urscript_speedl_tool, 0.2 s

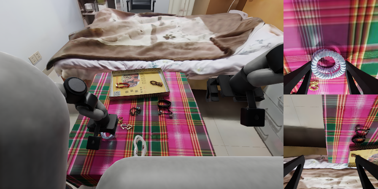R 263 312 284, 1 95 32, -100 1 2, 89. L -152 504 267, 0 100 -1, -100 0 9, 56. Base. Camera 528, 0 72 70, 100 1 0

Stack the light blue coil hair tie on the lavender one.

speedl(in_tool([0.000, 0.000, 0.000, 0.00, 0.00, 0.00]), a=5) # right
rq_move(2) # right
speedl(in_tool([-0.002, -0.005, 0.002, 0.01, 0.00, 0.01]), a=5) # left
rq_move(113) # left
set_base([0.000, 0.000, 0.00])
